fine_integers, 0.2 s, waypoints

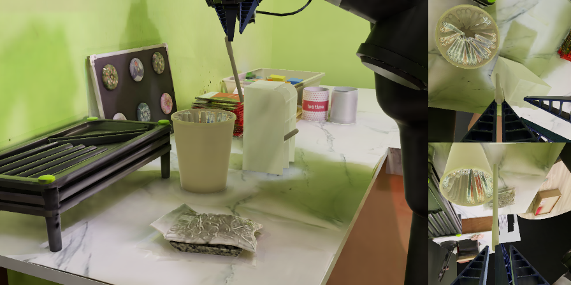R 392 -71 309, -24 56 -79, -97 -20 15, 27. L 384 -35 301, 14 -23 -96, 48 -84 27, 8. Camera -77 886 383, 45 -85 -28, -88 -47 1
39165,-7060,30944,-20752,17718,8406,2704,38355,-3517,30109,27837,7414,1094,756

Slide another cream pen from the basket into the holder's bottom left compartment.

39459,-6993,31025,-20681,17774,8442,2768,38181,-3861,30204,27822,7389,1094,0
